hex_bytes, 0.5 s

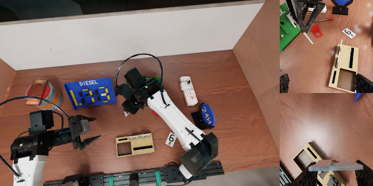R -68 659 255, -45 89 3, 52 23 82, 43. L -192 600 141, 79 50 34, 38 1 -92, 71. Camera 878, -2 89 45, 100 2 0

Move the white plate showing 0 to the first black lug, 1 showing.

8795EF7B39FB90743FA8980B8017FB8068028013FD
